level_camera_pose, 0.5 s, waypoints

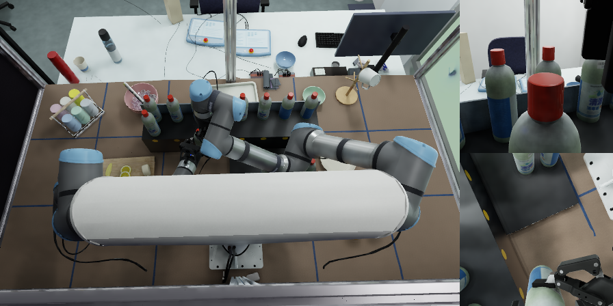R -111 1086 554, -2 100 0, -40 -1 -92, 57. L -145 1186 573, 26 35 90, 96 0 -28, 57. Camera 1496, -1 92 39, 100 1 0
R472772389498600500460499408057 L464797393526535590596500472057

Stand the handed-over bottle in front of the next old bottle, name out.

R505789381500600500467500406058 L430797415498534594600500502018
